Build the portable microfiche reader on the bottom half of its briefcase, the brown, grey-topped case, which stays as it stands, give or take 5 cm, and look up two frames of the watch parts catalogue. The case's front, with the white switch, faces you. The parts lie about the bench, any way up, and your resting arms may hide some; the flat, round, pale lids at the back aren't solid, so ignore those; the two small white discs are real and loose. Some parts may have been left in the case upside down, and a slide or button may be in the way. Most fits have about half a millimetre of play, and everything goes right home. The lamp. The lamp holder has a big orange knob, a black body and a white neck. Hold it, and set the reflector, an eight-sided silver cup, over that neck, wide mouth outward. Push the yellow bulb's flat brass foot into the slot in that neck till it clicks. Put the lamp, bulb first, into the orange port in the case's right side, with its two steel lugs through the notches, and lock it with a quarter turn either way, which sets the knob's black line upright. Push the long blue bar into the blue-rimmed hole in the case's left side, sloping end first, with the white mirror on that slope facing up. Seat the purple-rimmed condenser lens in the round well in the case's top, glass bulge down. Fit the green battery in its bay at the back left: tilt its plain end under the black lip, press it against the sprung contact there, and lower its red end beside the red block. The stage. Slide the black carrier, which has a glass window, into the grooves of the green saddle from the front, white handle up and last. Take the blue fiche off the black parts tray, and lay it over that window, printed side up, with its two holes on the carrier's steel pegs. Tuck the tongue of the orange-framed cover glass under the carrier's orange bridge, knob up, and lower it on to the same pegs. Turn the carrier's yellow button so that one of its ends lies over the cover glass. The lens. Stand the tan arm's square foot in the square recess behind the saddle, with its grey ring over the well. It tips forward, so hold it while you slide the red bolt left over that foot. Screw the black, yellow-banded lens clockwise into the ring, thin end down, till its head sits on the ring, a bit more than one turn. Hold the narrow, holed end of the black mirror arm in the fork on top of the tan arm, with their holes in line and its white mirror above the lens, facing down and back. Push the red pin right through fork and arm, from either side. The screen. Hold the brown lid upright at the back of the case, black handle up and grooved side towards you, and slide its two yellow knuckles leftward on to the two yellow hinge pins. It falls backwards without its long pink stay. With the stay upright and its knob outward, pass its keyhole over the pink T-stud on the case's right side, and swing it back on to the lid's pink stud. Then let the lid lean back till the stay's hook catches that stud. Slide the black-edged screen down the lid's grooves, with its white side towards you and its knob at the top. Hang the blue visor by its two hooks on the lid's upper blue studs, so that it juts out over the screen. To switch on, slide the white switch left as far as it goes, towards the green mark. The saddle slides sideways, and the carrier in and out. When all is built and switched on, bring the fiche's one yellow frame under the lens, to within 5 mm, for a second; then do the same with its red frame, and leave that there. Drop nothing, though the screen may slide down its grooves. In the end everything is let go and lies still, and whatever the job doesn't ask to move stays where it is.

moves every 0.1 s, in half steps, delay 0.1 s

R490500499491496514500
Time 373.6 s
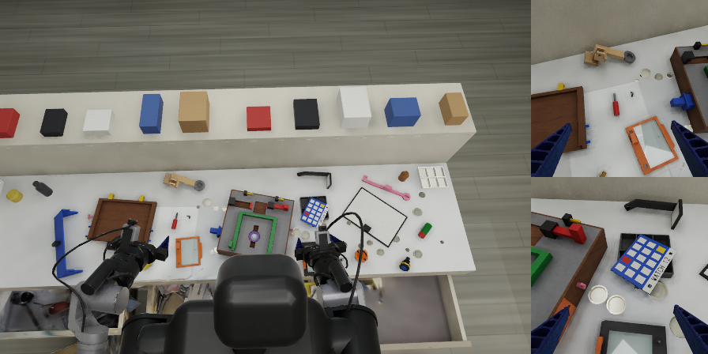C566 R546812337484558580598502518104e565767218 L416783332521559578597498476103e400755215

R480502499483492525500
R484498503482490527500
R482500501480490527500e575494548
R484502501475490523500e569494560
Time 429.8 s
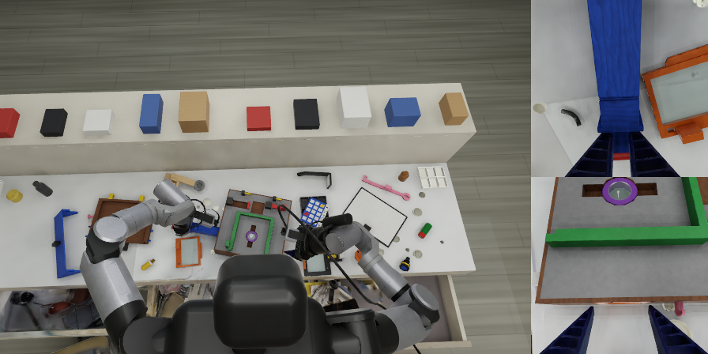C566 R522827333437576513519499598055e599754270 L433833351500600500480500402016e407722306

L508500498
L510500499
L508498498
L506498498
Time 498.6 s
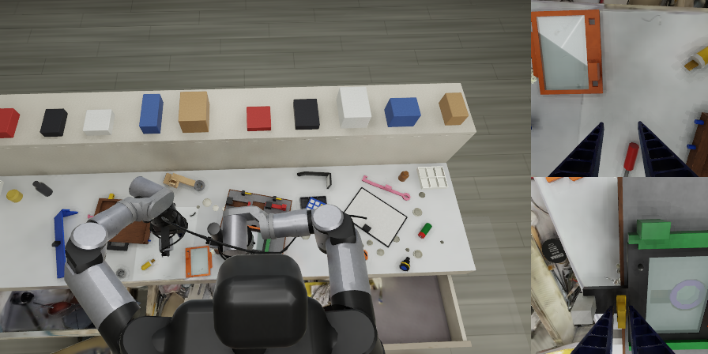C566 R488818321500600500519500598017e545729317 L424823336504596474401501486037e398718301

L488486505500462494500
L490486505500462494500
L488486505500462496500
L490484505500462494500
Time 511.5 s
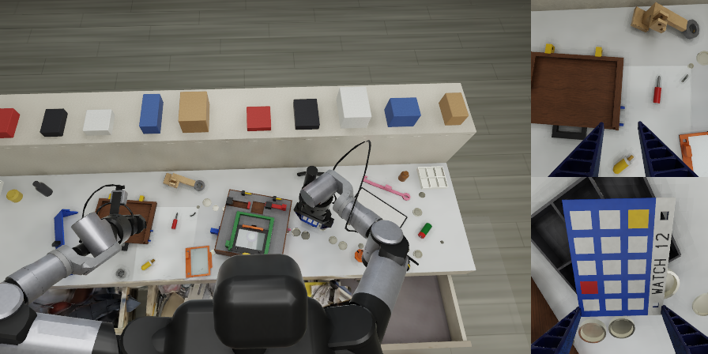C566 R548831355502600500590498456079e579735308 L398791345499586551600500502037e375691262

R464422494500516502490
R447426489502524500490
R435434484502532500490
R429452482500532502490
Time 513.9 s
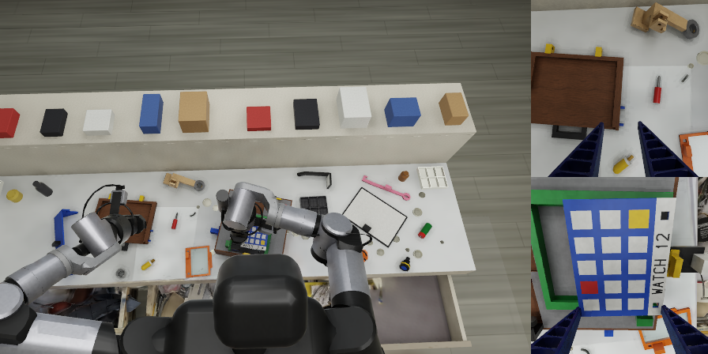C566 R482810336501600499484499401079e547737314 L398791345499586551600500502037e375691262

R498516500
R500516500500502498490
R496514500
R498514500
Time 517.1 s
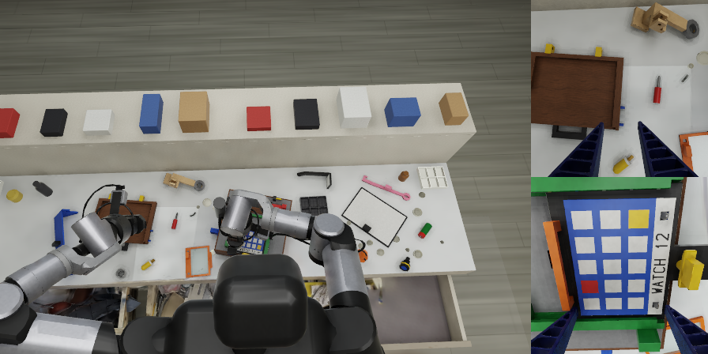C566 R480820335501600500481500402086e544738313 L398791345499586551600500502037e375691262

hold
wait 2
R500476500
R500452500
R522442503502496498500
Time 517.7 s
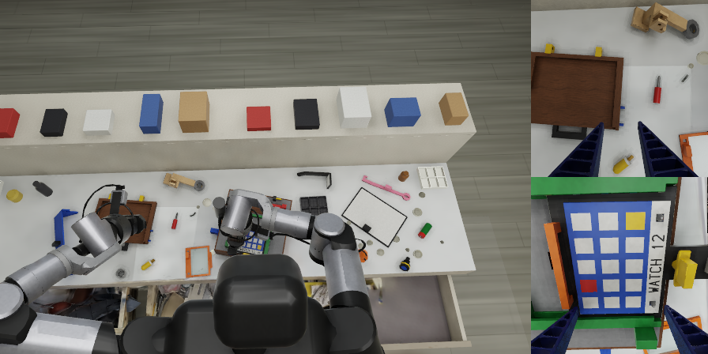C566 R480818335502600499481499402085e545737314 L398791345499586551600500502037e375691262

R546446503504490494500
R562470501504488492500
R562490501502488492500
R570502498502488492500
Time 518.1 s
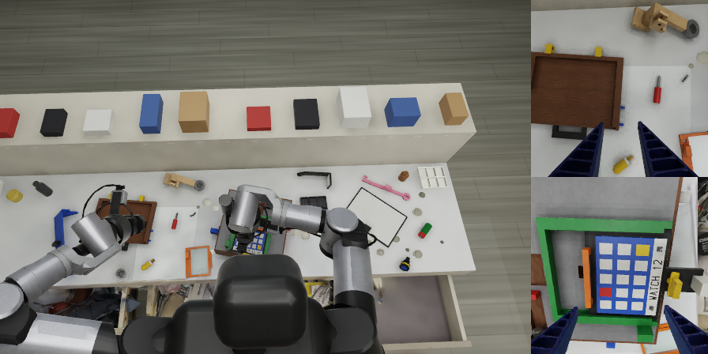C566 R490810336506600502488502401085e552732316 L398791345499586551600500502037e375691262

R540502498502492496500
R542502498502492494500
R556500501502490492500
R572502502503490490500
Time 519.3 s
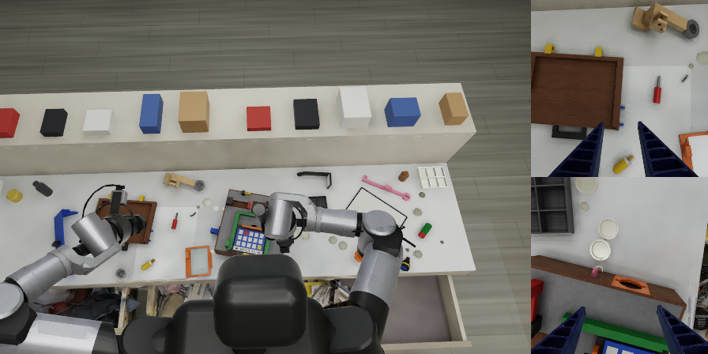C566 R525811336521597509508508401063e575728313 L398791345499586551600500502037e375691262

R540500500502492494495
R540500500502494494500
R558500501502490492500
R572502502504488492500
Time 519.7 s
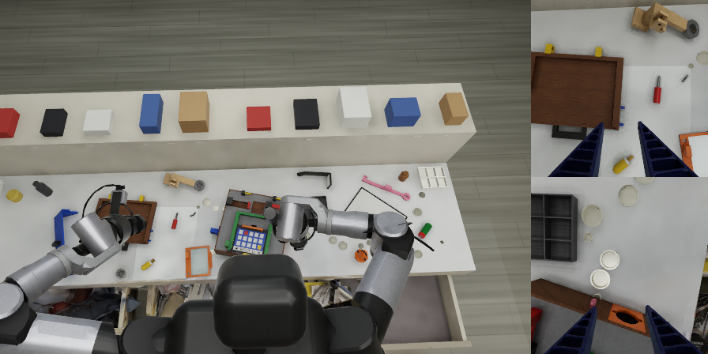C566 R536812336526596512515508402049e582725310 L398791345499586551600500502037e375691262

R538502500502492496500
R540502498502492494500
R558500501504490492500
R572502498503490490500
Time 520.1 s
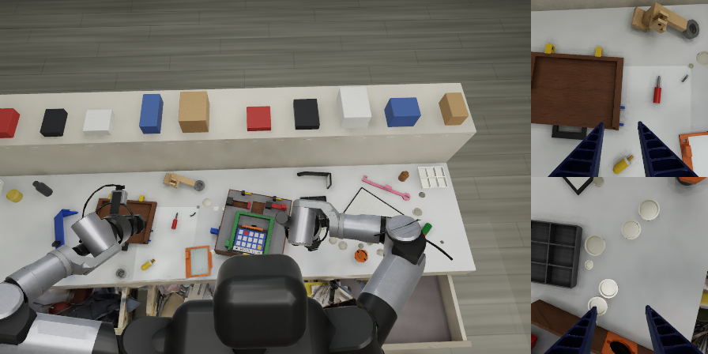C566 R548812336529594516523510403049e589723307 L398791345499586551600500502037e375691262

R538502498500492496500
R540502500502492496500
R558500503504490492500
R572502500503490490500
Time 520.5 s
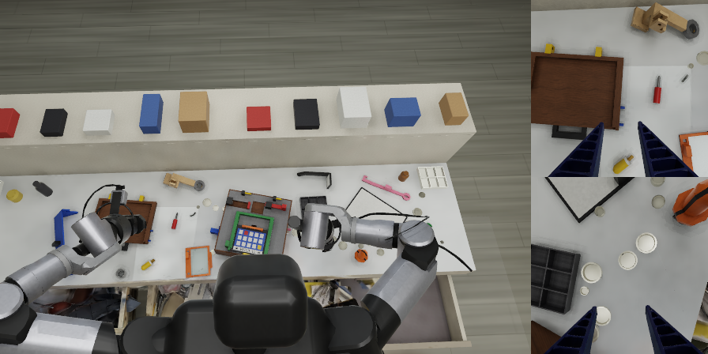C566 R559813336533592520530510405049e595720303 L398791345499586551600500502037e375691262

R538502500502492496500e523500477
R542502498502492494500e523502475
R556500501502490492500
R572502500503490490500
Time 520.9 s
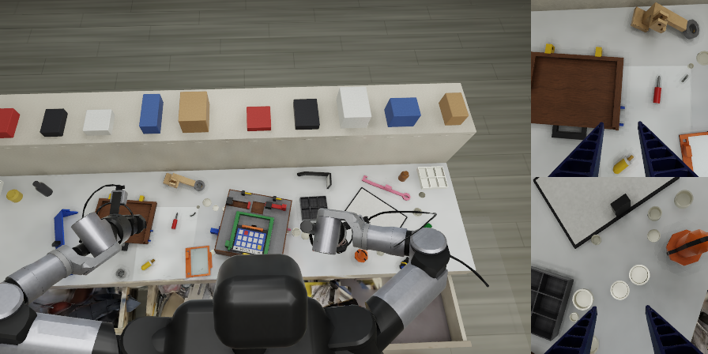C566 R571813336537590524537510407049e601719297 L398791345499586551600500502037e375691262

R540502500502494496500
R540502498502494496500
R556500503504488492500
R574502498503488490500
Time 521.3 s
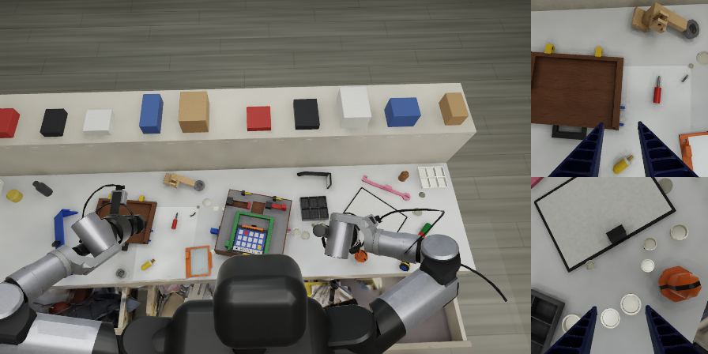C566 R582814337539588528543510410049e606716292 L398791345499586551600500502037e375691262

R540502498500494496500
R542502500502494494500
R556502503504488492500
R574502498503490490500
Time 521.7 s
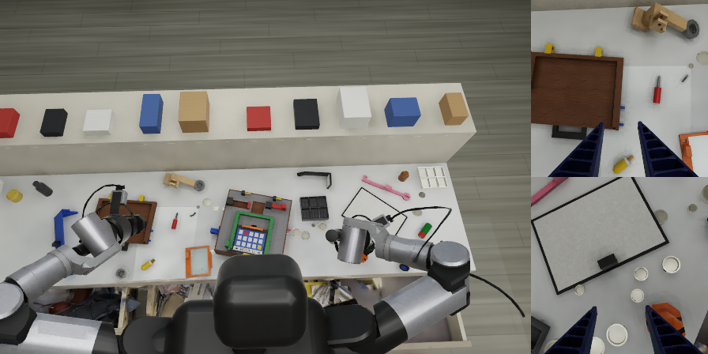C566 R593814337542585533550509414049e610713287 L398791345499586551600500502037e375691262

R542502498500494494500e513498475
R544500500502494494500e513500475
R556500505504490492500
R576502500505490490500
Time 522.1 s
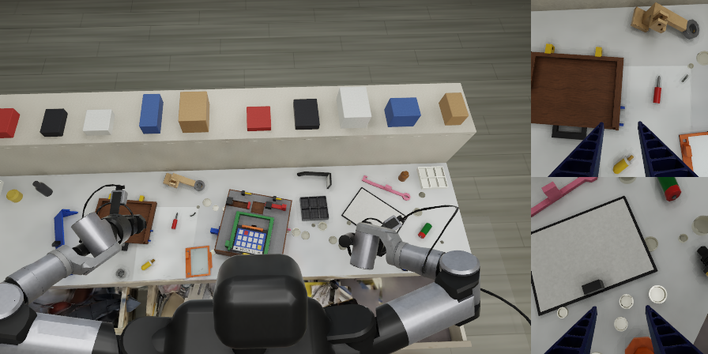C566 R604815337544582537556507417049e613711281 L398791345499586551600500502037e375691262

R542502500502494494500
R546502499500494494500
R556502505502488492500
R578500498503490488500
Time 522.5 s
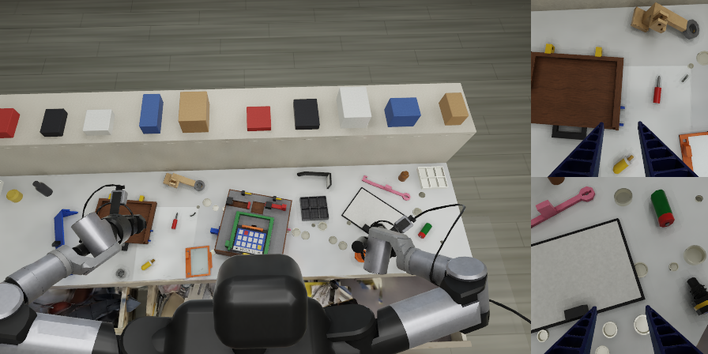C566 R613815337545580541561506421049e615709277 L398791345499586551600500502037e375691262

R544502498502494494500
R546500501502494494500
R558502503502490494500
R578500498503490490500
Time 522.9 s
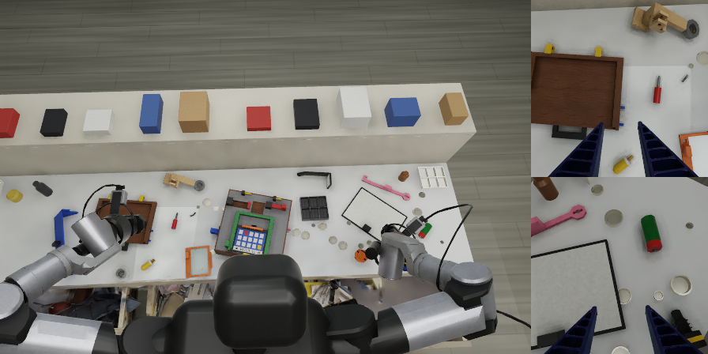C566 R627816337546576546567504426049e616707273 L398791345499586551600500502037e375691262

R546500499502494494500
R542508502502494494500
R546512509502492494500
R552512503502494492500
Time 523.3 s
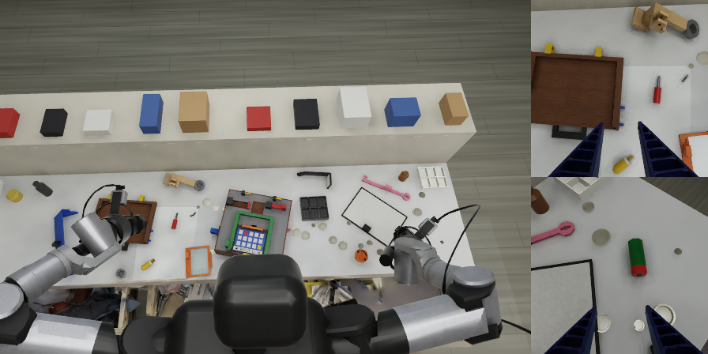C566 R638817338547573550571502430049e617706271 L398791345499586551600500502037e375691262

R538508504502494494500
R524516505
R514518509
R507518510
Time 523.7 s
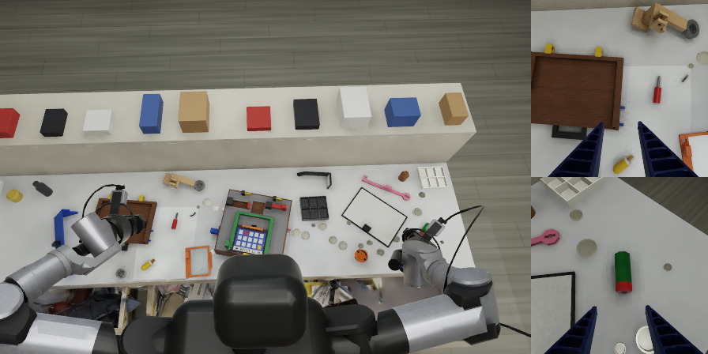C566 R645820338548571552573500432049e617709271 L398791345499586551600500502037e375691262

R508514508e500520496
R506510506e500518494
R506508506
R506510508
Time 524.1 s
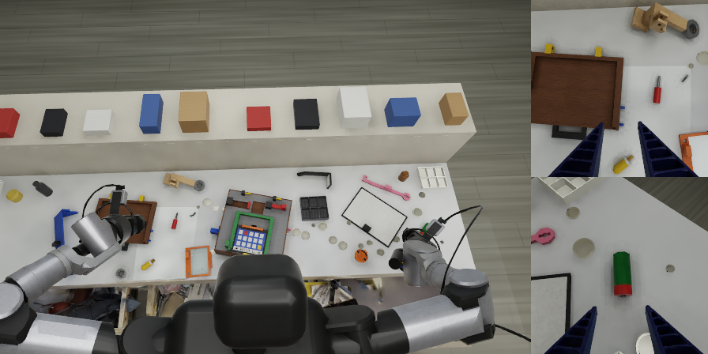C566 R647823339548571552573500432049e617712271 L398791345499586551600500502037e375691262

R504510508
R502506506
R502502506
R500500506
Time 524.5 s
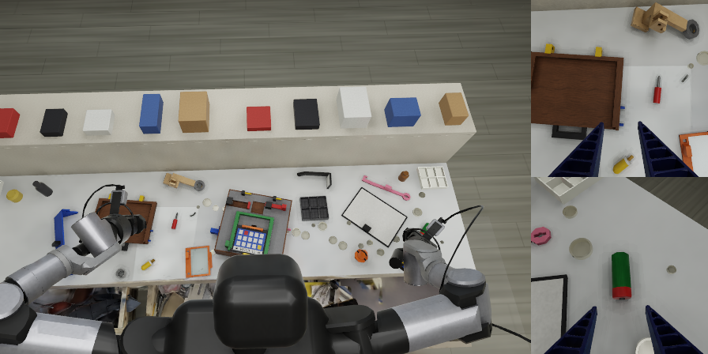C566 R648824340548571552573500432049e617714272 L398791345499586551600500502037e375691262

R498498504
R498498504
R498498504
R498500504
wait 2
L500506500498498500500e502504508
L502524502488494501500e504514528
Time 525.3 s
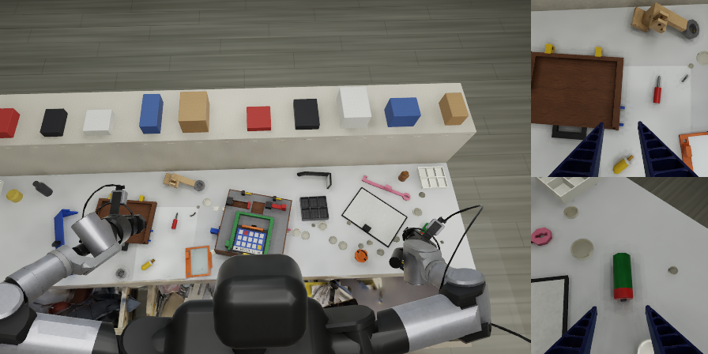C566 R648824341548571552573500432049e617714272 L398791345499586551600500503037e376692263

L504546500476490501500e511526557
L518558501468488500500e520536577
L533564492460486500500e531544592
L557562481454490499500e545548599
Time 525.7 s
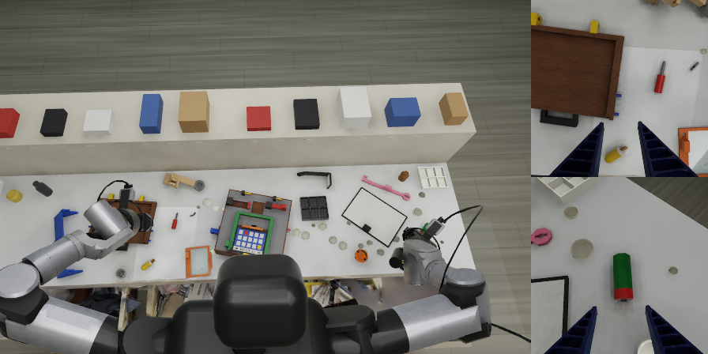C566 R648824341548571552573500432049e617714272 L401802344496595532599501510037e379698275

L580550470450494497500e557548597
L598536461448496493500e565548592
L603520458450500491500e570542578
L596506459458502492500e565534564
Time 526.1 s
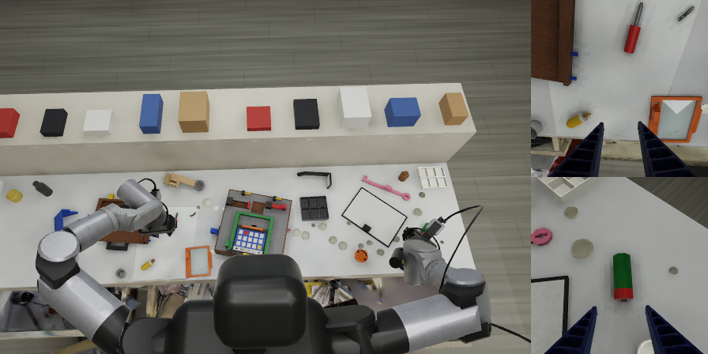C566 R648824341548571552573500432049e617714272 L420812335499600494599502513037e390707294

L578498466468502494500e552524543
L547496479482502495500e533514524
L516498495494500498500e512504509
hold
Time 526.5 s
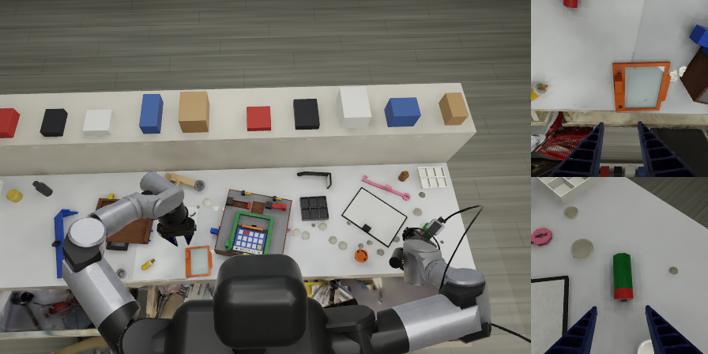C566 R648824341548571552573500432049e617714272 L434812328503597475599499512037e400712303

hold
hold
hold
L498514496
L498528494
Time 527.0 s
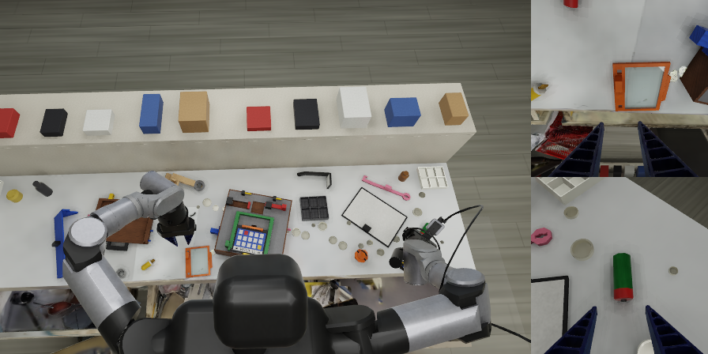C566 R648824341548571552573500432049e617714272 L434812329504597474599500512037e400713303

L498532494
L498518496
L498514498
L500516498e510498507
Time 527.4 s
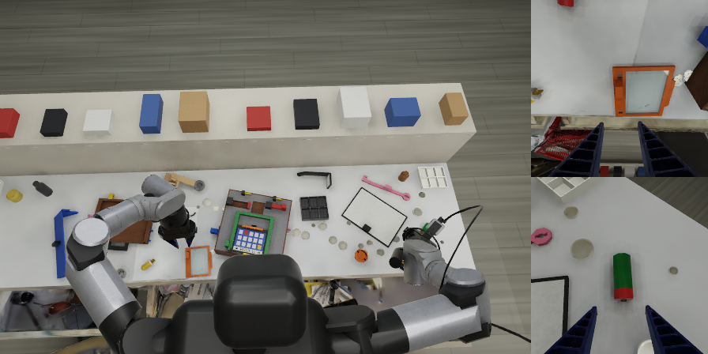C566 R648824341548571552573500432049e617714272 L434816328503597474599500512037e401715303

L500518496e510498507
L498512500
L498510500
L500512498
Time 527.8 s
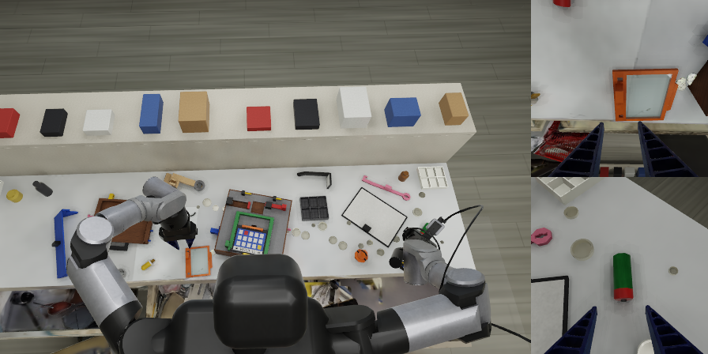C566 R648824341548571552573500432049e617714272 L434819327503597474599500512037e402715304

L498512496
L498512498
L498508500
L500504500
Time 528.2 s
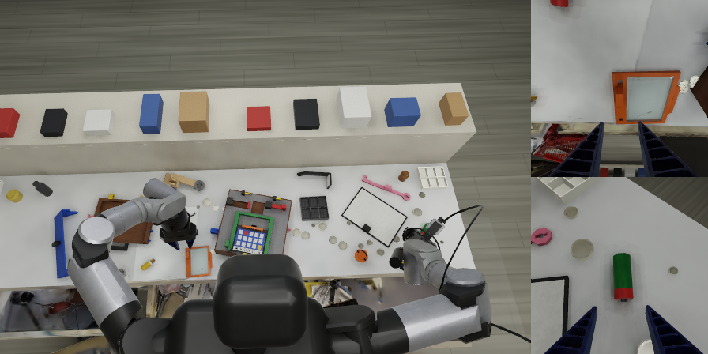C566 R648824341548571552573500432049e617714272 L434821327503597474599500512037e402716304

hold
hold
L500506498
L498510498
L498512496
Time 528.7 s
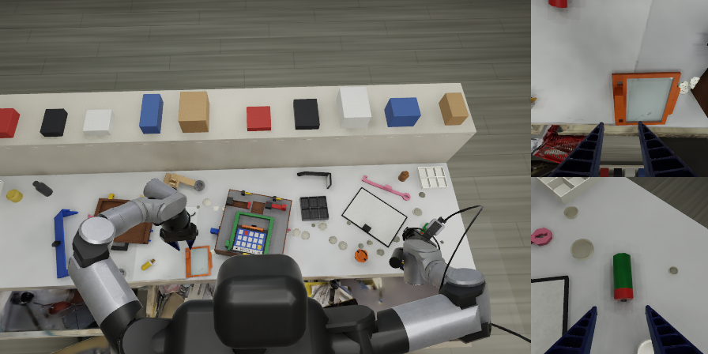C566 R648824341548571552573500432049e617714272 L434822327504597474599500512037e402716304

L498512498
L500512498
L498512498
L498512498
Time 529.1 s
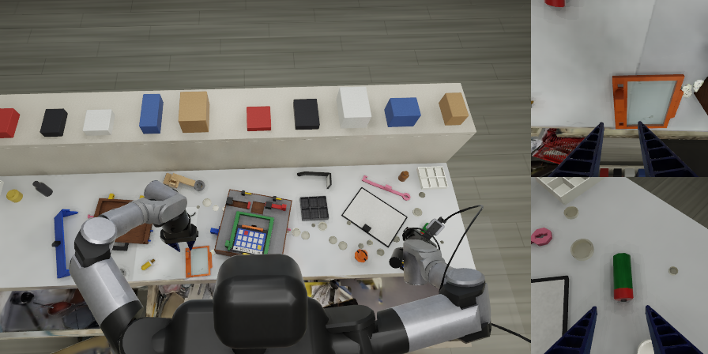C566 R648824341548571552573500432049e617714272 L434824326504597474599500512037e402717304

L498510498
L500508498500502500500
L498510498
L498512498
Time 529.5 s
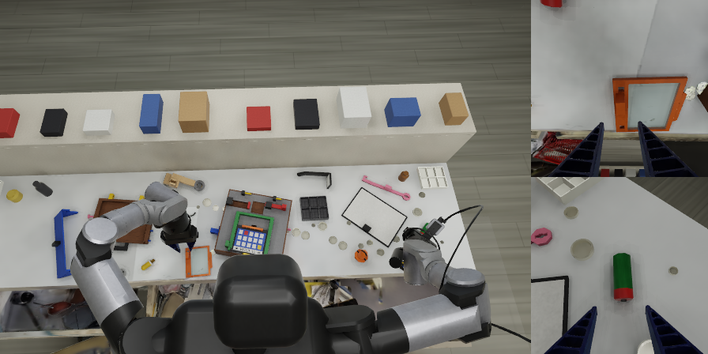C566 R648824341548571552573500432049e617714272 L434825326503597474599500511037e403718304

L498512496
L500510496
L500510498
L500512498
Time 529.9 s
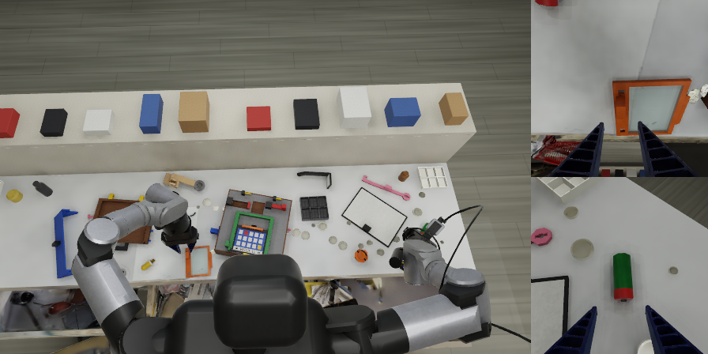C566 R648824341548571552573500432049e617714272 L434827326503597474599500511037e403719304

L498512498
L498508498
L498508498
L500510498
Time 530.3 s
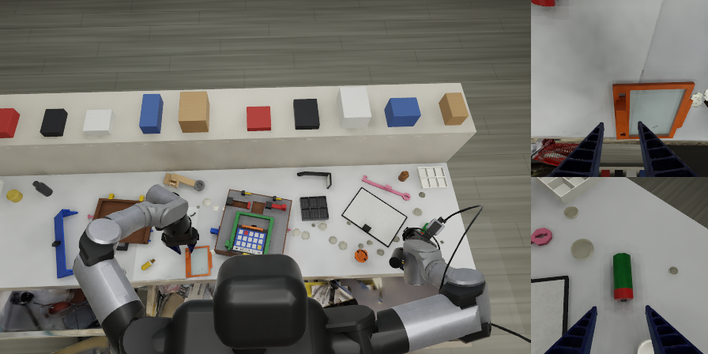C566 R648824341548571552573500432049e617714272 L433829325503597474599500511037e403721304

L500512496
L500512496
L498512496
L498508498
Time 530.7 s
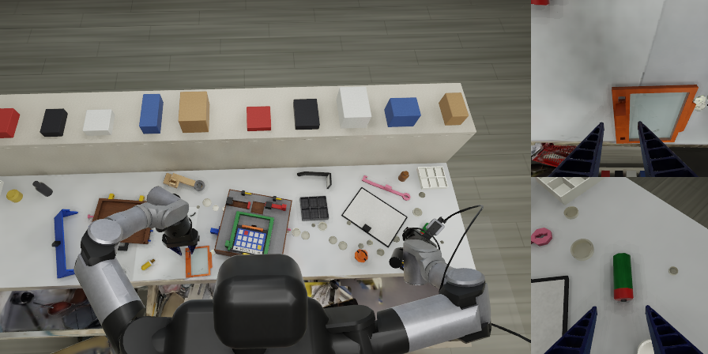C566 R648824341548571552573500432049e617714272 L434831325503597474599500511037e404722304

L498508498
L500510498
L500510496
L500510496
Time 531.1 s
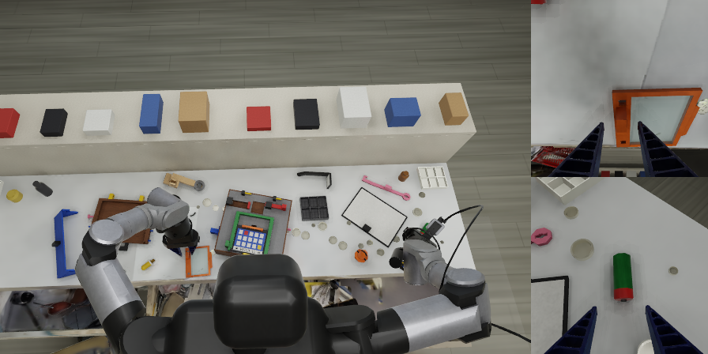C566 R648824341548571552573500432049e617714272 L434833324503597474599500511037e404723304

L498510498
L498506498
hold
hold
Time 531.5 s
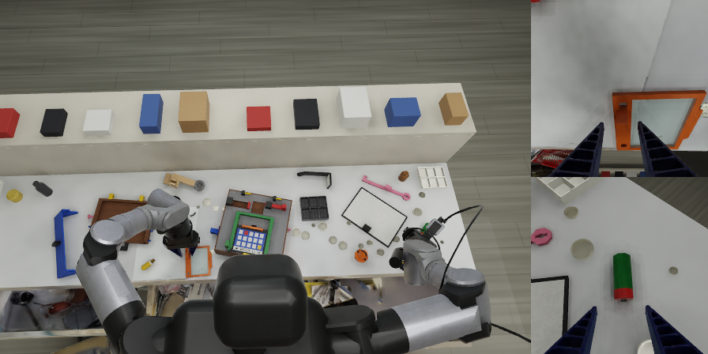C566 R648824341548571552573500432049e617714272 L433834324503597474599500511037e404723304

hold
L500502500500500502463
L500502500500500502463
L502500500500500500478
L500498500500500500490
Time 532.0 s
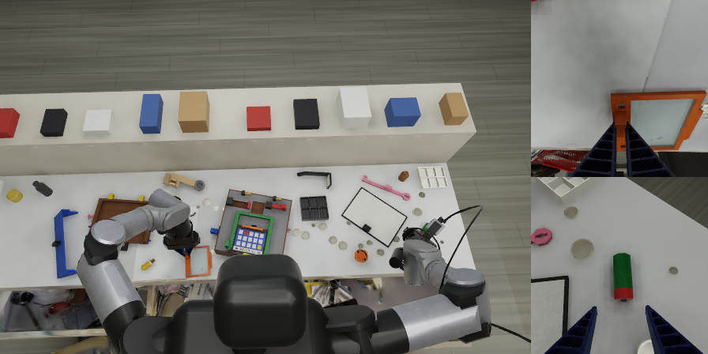C566 R648824341548571552573500432049e617714272 L434834324503597474599500511010e405724304

L500500500500500500490
L500500502500500500490
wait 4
L502472500500502500490
L502446500500504498490
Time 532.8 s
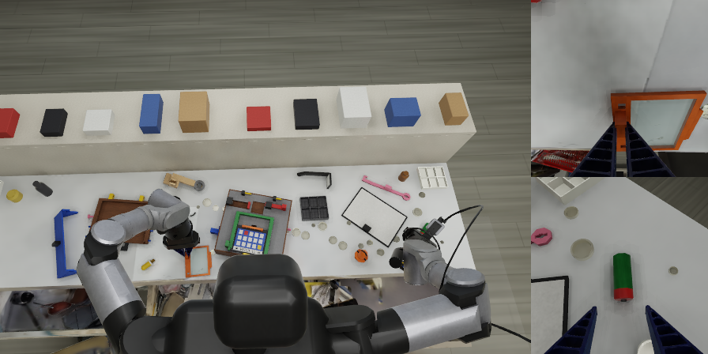C566 R648824341548571552573500432049e617714272 L433833324502596474599500511011e404723304

L508430504500518494490
L514428501501530490490
L518438503503534488490
L514450503503536488490
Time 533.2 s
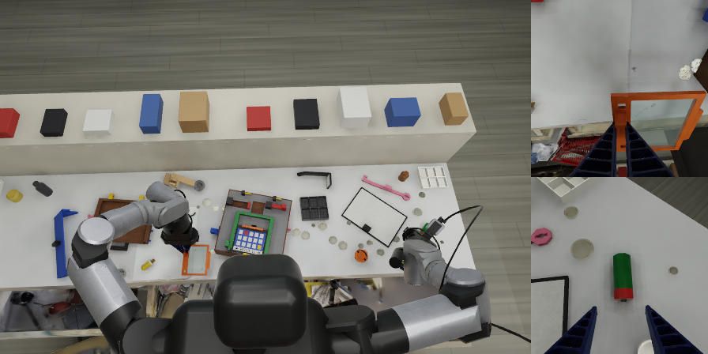C566 R648824341548571552573500432049e617714272 L435820324503596474600496495011e401715304

L516456501501536488490
L516458501501536488490
L516458503501536488490
L516458503501536488490
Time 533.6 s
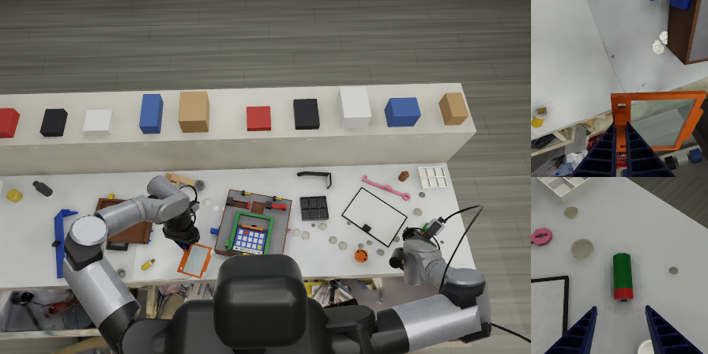C566 R648824341548571552573500432049e617714272 L438811324504596473594487468011e400711303

L516462503503536488490
L516464501503536488490
L514468501503536488490e506468502
L516470501503536488490e508468504
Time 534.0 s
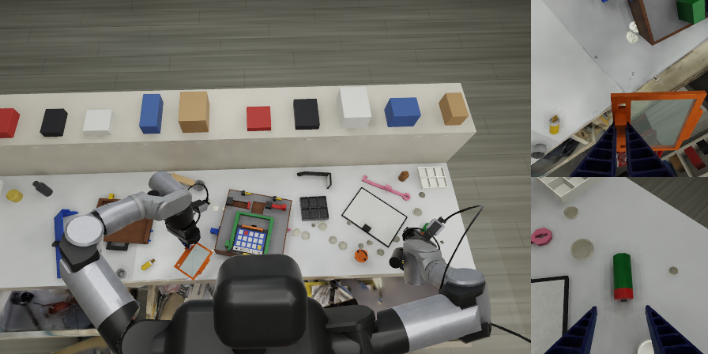C566 R648824341548571552573500432049e617714272 L441804324505596473580480443011e400707303

L510474503503536490490
L512476499501536488490
L514478501501534488490
L516480501503534488490
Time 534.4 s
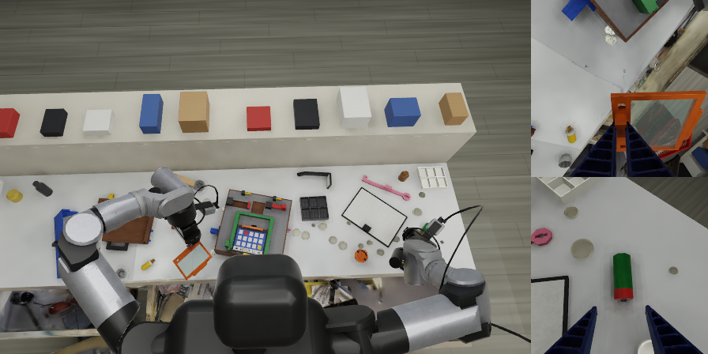C566 R648824341548571552573500432049e617714272 L443799324506596472559474424011e401703304

L516484501503536488490e508480502
L514486501503536488490e510478505
L512490503503536488490
L514492499503536488490
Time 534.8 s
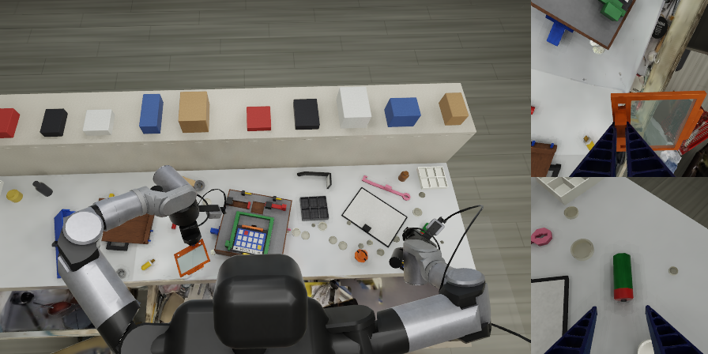C566 R648824341548571552573500432049e617714272 L446796325507596472534472410011e402700304

L516494499503536488490
L516496499503536488490
L516498499503536488490
L514500499501536488490e510490505
